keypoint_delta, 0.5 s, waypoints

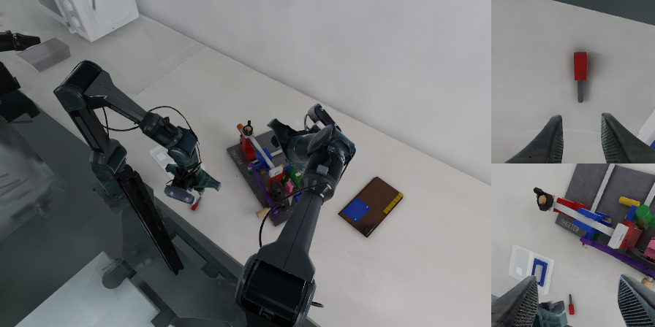R 94 610 480, -25 77 58, 68 57 -46, 59. L -148 834 505, 2 100 4, -92 0 39, 30. Camera 907, 0 81 58, 100 0 0

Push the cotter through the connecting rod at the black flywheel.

R500500500497498502503503498 L502560505493499502501500498
